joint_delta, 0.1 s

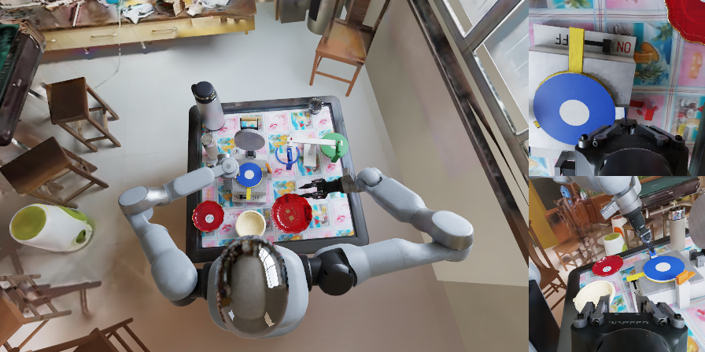R joints -120 -13 47 103 72 9 -56, 332 -210 253, 5 88 -47, 94 -20 -27, 39. L joints 0 -51 60 -99 41 -21 73, 494 106 109, 26 0 -97, 0 100 0, 3. Camera 19 -27 1361, 34 -2 -94, -8 -100 0

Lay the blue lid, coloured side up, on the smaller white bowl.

R500500500500500500500501 L500499501501500501500518
